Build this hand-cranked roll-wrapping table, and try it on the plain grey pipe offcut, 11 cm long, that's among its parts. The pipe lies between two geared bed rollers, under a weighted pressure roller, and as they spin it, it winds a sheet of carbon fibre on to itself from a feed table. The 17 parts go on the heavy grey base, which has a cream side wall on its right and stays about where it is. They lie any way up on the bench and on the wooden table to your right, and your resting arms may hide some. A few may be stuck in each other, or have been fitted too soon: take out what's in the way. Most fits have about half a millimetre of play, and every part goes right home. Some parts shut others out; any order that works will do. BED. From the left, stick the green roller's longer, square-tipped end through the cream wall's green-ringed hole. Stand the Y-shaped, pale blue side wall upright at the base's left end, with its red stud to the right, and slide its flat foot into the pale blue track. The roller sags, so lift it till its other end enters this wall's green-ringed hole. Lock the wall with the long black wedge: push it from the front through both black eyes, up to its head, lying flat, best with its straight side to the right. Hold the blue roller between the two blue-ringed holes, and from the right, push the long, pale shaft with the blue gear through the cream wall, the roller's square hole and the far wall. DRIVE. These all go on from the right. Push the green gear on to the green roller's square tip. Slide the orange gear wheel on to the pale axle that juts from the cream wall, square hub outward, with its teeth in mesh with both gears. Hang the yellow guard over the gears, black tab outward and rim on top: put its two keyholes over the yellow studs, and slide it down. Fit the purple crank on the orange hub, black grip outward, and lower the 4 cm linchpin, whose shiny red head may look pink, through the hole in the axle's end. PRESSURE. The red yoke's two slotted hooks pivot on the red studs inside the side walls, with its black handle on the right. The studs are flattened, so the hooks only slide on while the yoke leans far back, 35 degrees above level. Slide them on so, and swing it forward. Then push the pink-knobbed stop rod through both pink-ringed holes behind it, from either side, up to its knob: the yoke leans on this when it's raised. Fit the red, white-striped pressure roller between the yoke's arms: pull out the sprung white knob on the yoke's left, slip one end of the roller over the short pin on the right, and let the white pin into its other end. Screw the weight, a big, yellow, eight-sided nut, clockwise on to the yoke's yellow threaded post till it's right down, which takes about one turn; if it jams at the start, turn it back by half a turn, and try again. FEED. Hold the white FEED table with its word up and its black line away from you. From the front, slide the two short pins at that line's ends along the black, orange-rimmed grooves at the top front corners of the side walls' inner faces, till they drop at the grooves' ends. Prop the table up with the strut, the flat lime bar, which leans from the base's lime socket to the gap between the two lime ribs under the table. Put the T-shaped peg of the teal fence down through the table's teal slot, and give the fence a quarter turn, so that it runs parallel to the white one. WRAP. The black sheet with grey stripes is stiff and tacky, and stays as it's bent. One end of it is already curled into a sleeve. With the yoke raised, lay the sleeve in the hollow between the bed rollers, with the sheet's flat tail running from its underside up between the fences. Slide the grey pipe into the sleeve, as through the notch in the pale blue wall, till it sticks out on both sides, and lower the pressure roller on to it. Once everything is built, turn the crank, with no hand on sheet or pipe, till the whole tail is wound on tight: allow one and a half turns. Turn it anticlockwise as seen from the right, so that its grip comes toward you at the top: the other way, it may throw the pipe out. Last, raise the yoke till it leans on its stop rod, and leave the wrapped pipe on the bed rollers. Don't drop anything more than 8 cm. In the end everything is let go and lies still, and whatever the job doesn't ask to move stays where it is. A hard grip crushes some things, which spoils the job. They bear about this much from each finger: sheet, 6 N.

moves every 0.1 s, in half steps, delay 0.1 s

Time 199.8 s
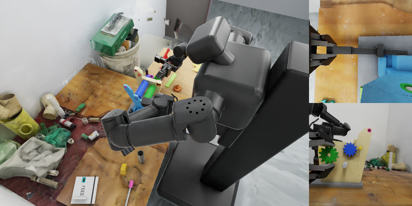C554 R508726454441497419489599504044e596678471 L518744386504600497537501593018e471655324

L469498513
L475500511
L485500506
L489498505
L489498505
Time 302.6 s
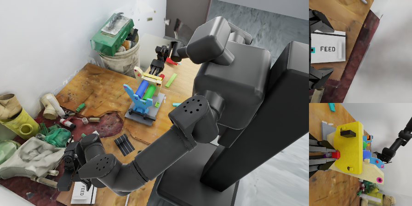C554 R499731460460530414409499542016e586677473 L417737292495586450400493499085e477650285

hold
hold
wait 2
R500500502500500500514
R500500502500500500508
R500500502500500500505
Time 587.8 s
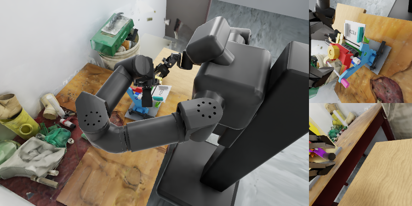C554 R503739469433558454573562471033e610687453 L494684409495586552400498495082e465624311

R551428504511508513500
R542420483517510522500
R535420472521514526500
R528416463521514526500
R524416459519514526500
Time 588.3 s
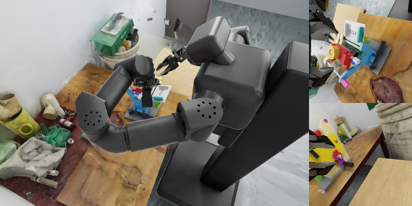C554 R512718465418549470556579476033e627684441 L494684409495586552400498495082e465624311

R515416452519514526500
R508418443519514526500
R485428441517512524500
R469442443514510521500e517490450
R460472462508506513500e510492501
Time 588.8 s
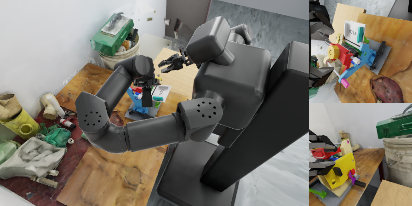C554 R510699453406533489534593486033e634684422 L494684409495586552400498495082e465624311

R465502474
R467510490
R471508495e492504535
R477508496e500496540
R483508492
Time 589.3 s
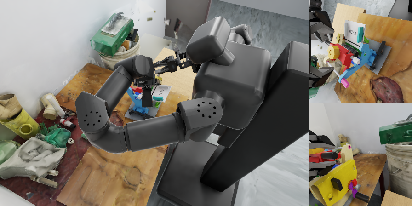C554 R503700450406531489533594487033e633684425 L494684409495586552400498495082e465624311

R485506496
R490504499
R490504499e501496524
R490506499e501496528
R487506495
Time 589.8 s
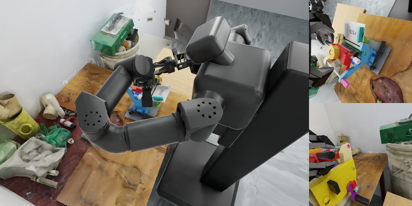C554 R500701450406532489533594487033e633684429 L494684409495586552400498495082e465624311

R490504497
R496502498
hold
hold
hold
R500502500500500498480
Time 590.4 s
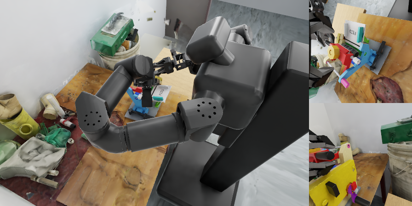C554 R498701449406531488533594487033e632684431 L494684409495586552400498495082e465624311

R500502500500500498480
R500500500500500500487
R500498498500500500494
R500498498500500500494
R498498498500500500494
R498498500500500500504
R500500500
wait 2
R498494498498500496500
R496488498497500492500
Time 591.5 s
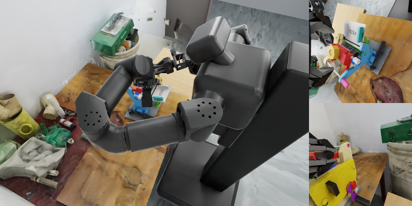C554 R499702449407534488535593486020e631685431 L494684409495586552400498495082e465624311

R492478501497500490500
R488470503495500489500
R480464504494500487500
R475458507494500487500
R469456510492500487500e450518542
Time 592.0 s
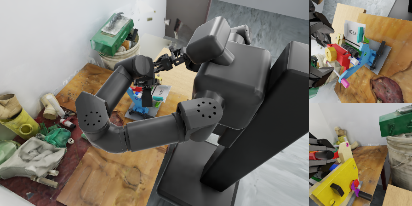C554 R497699450413548486550585481020e625687435 L494684409495586552400498495082e465624311

R467456510492500487500e443518545
R465462512494500485500
R463466512494500485500
R461472514492500485500
R461478514492500483500
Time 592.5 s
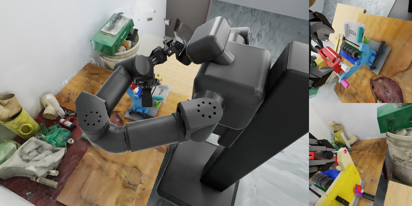C554 R489692453423561482564573475020e610691445 L494684409495586552400498495082e465624311

R460482517492500483500
R458486517494500483500
R460492517494502483500e439476567
R464496516494502483500e450466572
R467502514496500482500
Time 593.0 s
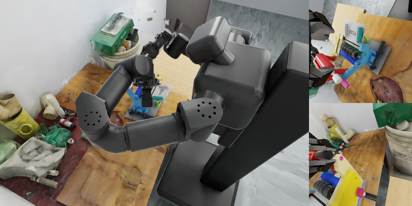C554 R481691456435572477576558470021e593689457 L494684409495586552400498495082e465624311

R469504513494500485500
R481502508495500491500e478472541
R485502508497500492500e487468546
R487506508499500490500
R487506508497500492500
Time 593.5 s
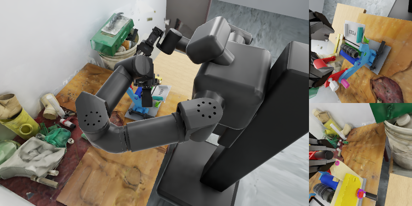C554 R476692458443578474581548468020e585683467 L494684409495586552400498495082e465624311

R489506505497500492500e487474532
R489506505497500492500e488466538
R492504505
R492504505500500496500
R494506503497500494500e493474525
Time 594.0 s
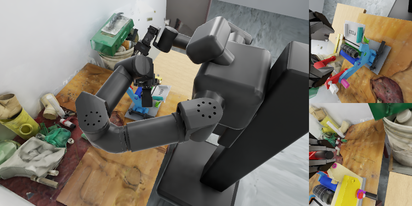C554 R473694459447580472584543467019e582678472 L494684409495586552400498495082e465624311

R494504503e496468533
R496502502502500496500
hold
Re501492508
Re503494506
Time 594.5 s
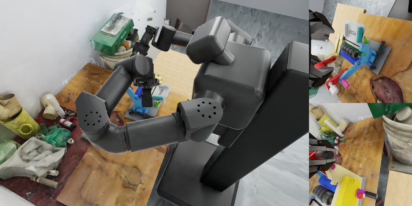C554 R473694459450582472585541466019e581674476 L494684409495586552400498495082e465624311

hold
hold
hold
R498502502
R496504502
R496504502500500500518
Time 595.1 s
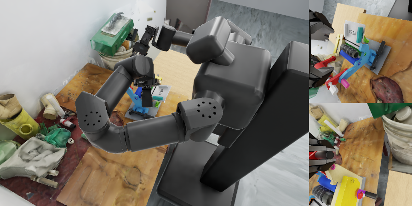C554 R472694459450582472585541466019e581673476 L494684409495586552400498495082e465624311

R498502502498500500518e501490510
R500502500498500500513e503490510
R500502504
hold
hold
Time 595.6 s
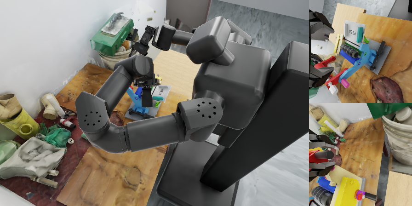C554 R472695459449581471585541466036e581672477 L494684409495586552400498495082e465624311

hold
hold
hold
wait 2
R515478508
R528456515
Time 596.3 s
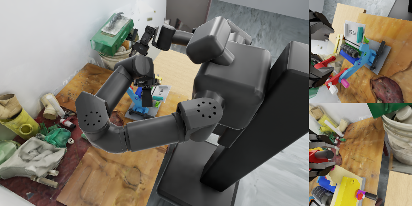C554 R473694460450581471585540466036e583671478 L494684409495586552400498495082e465624311

R537446522
R541450524
R552454532502500500524e547468525
R561454538502500500524e557466522
R548466533502500500516
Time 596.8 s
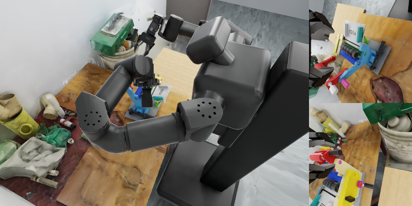C554 R485681467450581471585541466056e590666482 L494684409495586552400498495082e465624311

R532480519
R523488509
R519490508
R515492506
R513494505
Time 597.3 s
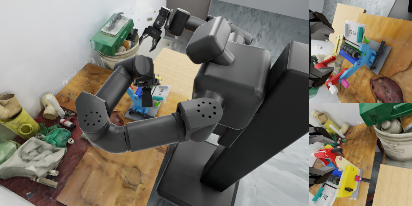C554 R490677471449581472585541466060e597663484 L494684409495586552400498495082e465624311

R513494505
R513494505
R511492505
R508494503
R504498500e502508496
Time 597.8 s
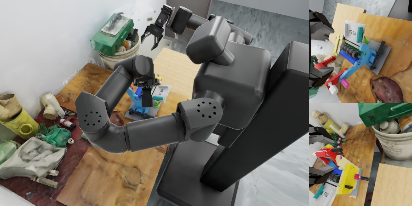C554 R493675472449581472585541466060e599662484 L494684409495586552400498495082e465624311

R504500498e499510494
R502500496
hold
hold
hold
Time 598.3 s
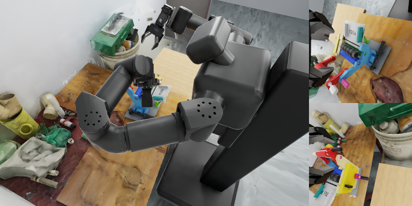C554 R493675472450582472585541466060e599663484 L494684409495586552400498495082e465624311

hold
hold
hold
hold
hold
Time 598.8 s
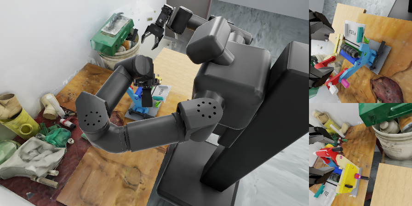C554 R493675472450582471585541466060e599663484 L494684409495586552400498495082e465624311

hold
hold
hold
hold
hold
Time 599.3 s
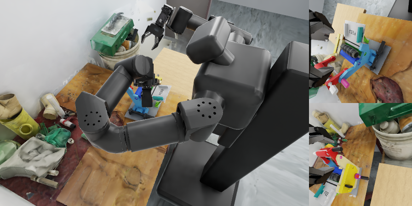C554 R493675472450582471585541466060e599663484 L494684409495586552400498495082e465624311

done
